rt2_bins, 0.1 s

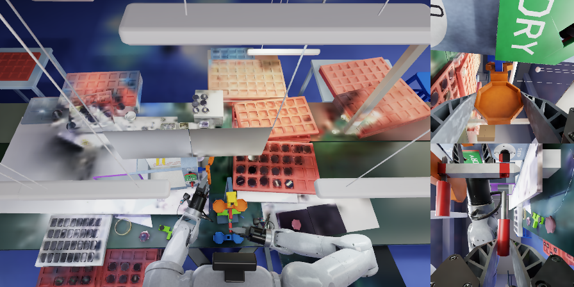R 222 -30 151, 18 98 -1, -1 0 -100, 13. L 432 79 232, 93 -36 6, -3 11 99, 56. Camera 30 56 1284, 49 0 -87, 1 -100 1

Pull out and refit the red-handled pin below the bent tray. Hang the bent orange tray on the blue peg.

0 128 128 128 128 128 128 255 128 129 128 128 128 128 209
